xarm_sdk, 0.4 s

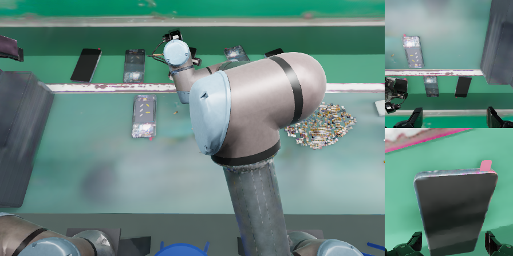R 740 45 25, 62 -3 -78, 22 97 14, 88. L 371 369 453, 50 1 -87, 0 100 1, 87. Camera 73 0 780, 42 1 -91, 1 -100 -1
right.set_servo_cartesian([740.3, 44.8, 25.4, 170.0, 37.5, 160.9])
right.set_gripper_position(850)
left.set_servo_cartesian([370.7, 369.2, 453.4, 179.3, 29.8, 179.7])
left.set_gripper_position(846)

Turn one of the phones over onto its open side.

right.set_servo_cartesian([740.7, 45.9, 13.5, 170.0, 37.3, 160.9])
